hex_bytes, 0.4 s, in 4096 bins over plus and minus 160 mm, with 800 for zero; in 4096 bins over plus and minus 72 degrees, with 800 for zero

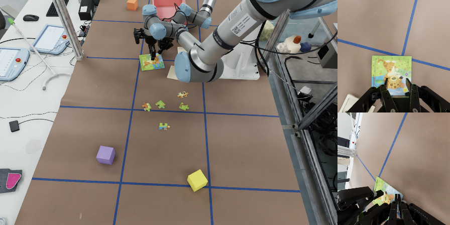R -37 998 1162, -50 82 -29, 71 58 41, 6. L -85 983 1108, 0 100 0, -22 0 98, 59. Camera 1017, 2 82 57, 100 -2 0

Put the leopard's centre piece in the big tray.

800800800800800800F026252AD7EE7FC8017AB7C5
